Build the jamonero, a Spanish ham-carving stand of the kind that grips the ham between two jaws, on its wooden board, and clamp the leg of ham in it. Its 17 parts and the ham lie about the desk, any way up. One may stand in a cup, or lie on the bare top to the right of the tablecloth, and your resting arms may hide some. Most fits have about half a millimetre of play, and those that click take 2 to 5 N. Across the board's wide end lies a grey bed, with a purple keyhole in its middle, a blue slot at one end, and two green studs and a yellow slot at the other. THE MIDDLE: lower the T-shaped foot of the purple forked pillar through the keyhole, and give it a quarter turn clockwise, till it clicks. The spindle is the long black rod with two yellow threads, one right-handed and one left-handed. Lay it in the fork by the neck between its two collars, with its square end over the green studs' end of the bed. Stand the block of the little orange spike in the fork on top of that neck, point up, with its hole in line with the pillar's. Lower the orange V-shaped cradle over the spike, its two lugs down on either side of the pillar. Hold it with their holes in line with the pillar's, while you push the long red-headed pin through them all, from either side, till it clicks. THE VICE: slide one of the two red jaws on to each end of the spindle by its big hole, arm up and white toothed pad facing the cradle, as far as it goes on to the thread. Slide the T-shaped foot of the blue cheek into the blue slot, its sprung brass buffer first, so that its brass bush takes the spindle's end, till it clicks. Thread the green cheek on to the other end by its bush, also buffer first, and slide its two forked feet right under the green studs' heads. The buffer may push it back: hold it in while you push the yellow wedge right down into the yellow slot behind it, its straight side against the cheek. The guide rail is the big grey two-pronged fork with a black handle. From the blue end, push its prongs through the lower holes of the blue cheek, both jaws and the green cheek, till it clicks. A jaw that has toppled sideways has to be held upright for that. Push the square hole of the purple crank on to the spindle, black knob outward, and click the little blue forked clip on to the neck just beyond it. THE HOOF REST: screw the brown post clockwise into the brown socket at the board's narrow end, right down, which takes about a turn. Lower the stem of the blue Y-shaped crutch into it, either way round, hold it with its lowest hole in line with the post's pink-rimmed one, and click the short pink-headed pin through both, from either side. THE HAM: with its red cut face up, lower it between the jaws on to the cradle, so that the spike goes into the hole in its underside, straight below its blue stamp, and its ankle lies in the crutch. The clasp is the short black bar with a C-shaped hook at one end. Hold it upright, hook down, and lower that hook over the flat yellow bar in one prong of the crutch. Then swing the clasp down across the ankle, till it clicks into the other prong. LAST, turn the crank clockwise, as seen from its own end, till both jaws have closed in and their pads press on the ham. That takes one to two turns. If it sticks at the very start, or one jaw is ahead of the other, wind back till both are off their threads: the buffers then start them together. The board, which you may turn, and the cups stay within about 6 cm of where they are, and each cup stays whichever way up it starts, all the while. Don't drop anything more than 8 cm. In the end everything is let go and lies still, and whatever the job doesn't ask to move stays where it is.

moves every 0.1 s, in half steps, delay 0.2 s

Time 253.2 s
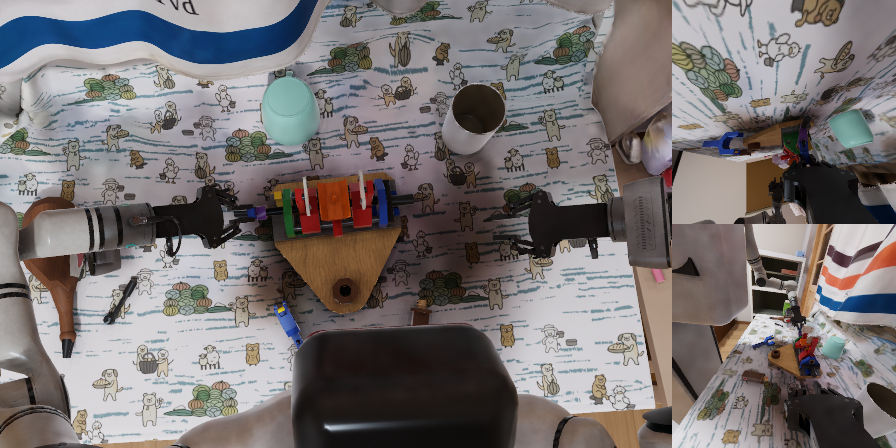C578 R556706291417555504495486599022e614658237 L470718299585548521487480597013e419668234

L497516503
L497516503
L497516503499500504490
L497512503
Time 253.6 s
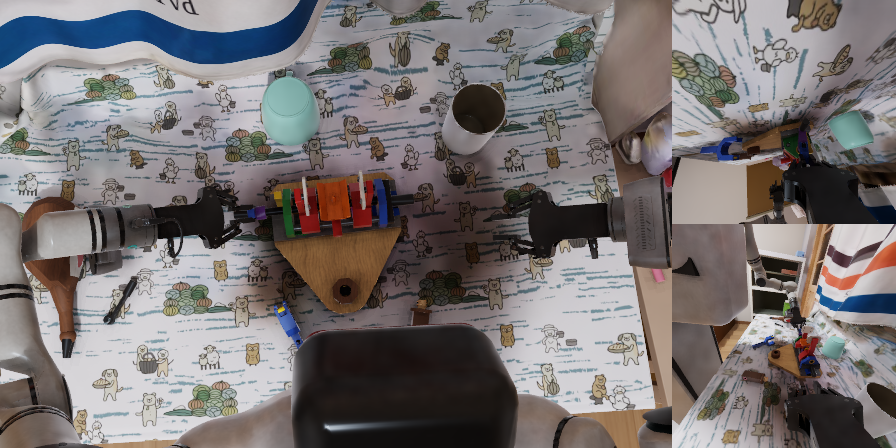C578 R556706291417555504495486599022e614658237 L470720299585549522488478597013e419668234

L500500500500500500490
hold
hold
hold
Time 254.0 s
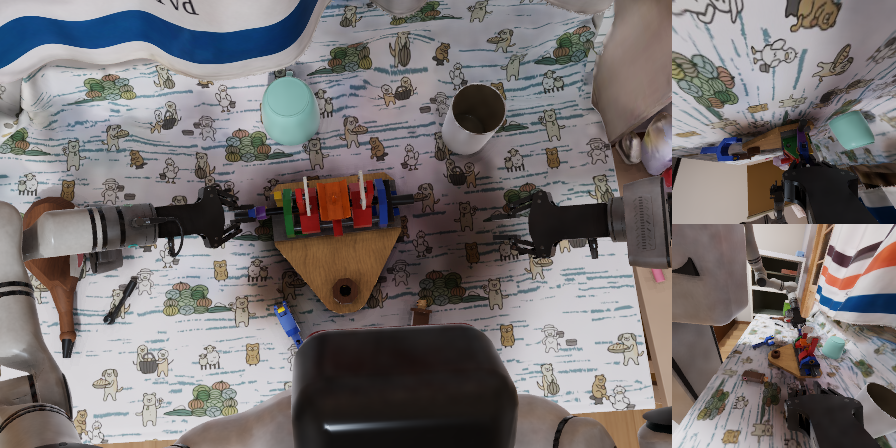C578 R556706291417555504495486599022e614658237 L470720299585549521488478597013e419668235

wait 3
L500502500500500500514
L500502500500500500509
L500500500500500500507
L504496499
L504496499
L504496499
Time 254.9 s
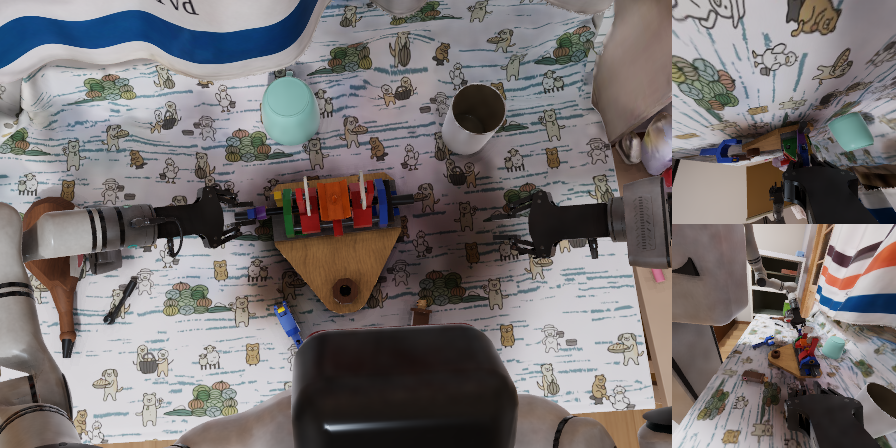C578 R556706291417555504495486599022e614658236 L470720299584549522488478597021e419668235

L503496499
L503496499
L503496499
L503496499
L503496499
L503496499
L503496499
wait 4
R480516450495490492512 L484490496
R461532401489480483512 L467480492
R450542380487466483509 L453464472499502497500
R446542385487458483500 L449454454498504493500
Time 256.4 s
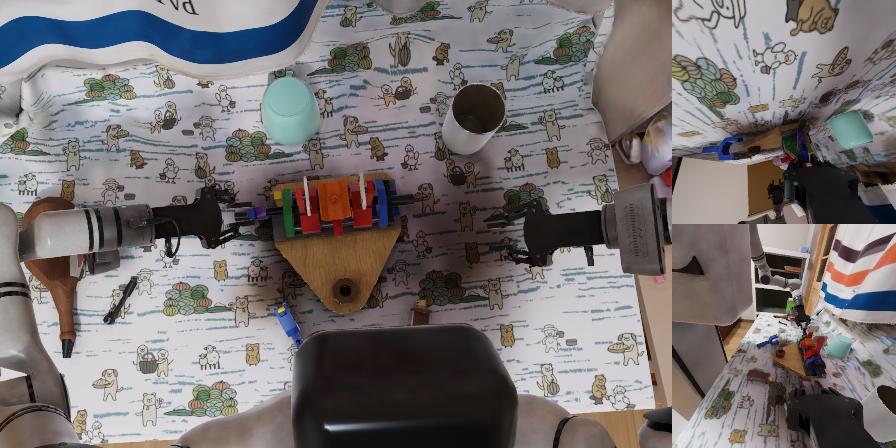C578 R554706288418557501492487599026e614658235 L469719299585549521489478597021e419668235

R450536410489448483500 L446444436500504489500
R453532436492442487500 L448438426500504487500
R461526471497440490500e447510606 L466464452499502491500
R469522491499438496500 L486490485
